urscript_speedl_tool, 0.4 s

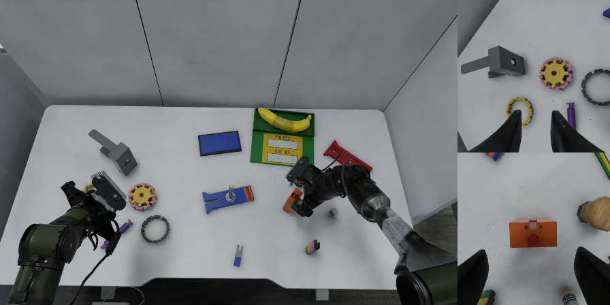R 217 836 301, -21 97 16, 61 0 79, 70. L -253 689 234, 4 81 58, 65 42 -64, 24. Camera 952, 2 89 46, 100 -2 0

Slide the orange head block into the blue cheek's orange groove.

speedl(in_tool([0.000, 0.003, 0.075, 0.00, 0.00, 0.00]), a=5) # right
rq_move(77) # right
speedl(in_tool([0.000, 0.000, 0.000, 0.00, 0.00, 0.00]), a=5) # left
rq_move(192) # left
